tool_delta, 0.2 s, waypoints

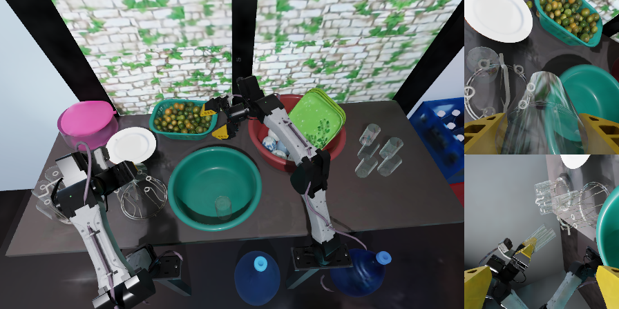R -97 654 586, -94 32 -14, 33 93 -14, 90. L -367 682 407, 10 69 72, 87 -41 27, 60. Camera 995, -2 82 57, 100 3 0

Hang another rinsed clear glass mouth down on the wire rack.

R505498492498506496501 L525473490521491507460
